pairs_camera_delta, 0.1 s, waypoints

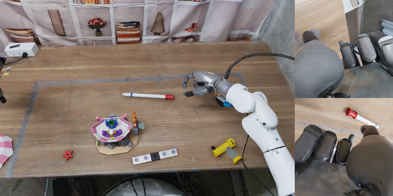R 157 -33 925, -50 46 73, -8 82 -57, 23, tips -46 -148 232, -45 -178 232, -14 -138 140, 5 -143 133, 21 -150 124. L -618 -4 911, -38 73 57, -67 -64 37, 59, tips -73 134 223, -73 204 222, -32 150 130, -10 154 129, 2 168 110. Camera 875, 0 -57 -82

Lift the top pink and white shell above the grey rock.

R: position x=+0 y=-1 z=-1 rotation rx=+0.1 ry=+0.0 rz=+0.0 grip=+2 thumb thumb_x=+0 thumb_y=-1 thumb_z=+0 index index_x=+0 index_y=+1 index_z=+0 ring ring_x=+0 ring_y=+0 ring_z=+0 | L: position x=-21 y=+32 z=-10 rotation rx=-1.9 ry=-3.0 rz=-8.6 grip=+2 thumb thumb_x=+0 thumb_y=+1 thumb_z=+0 index index_x=+0 index_y=-1 index_z=+0 middle middle_x=+0 middle_y=+0 middle_z=+0
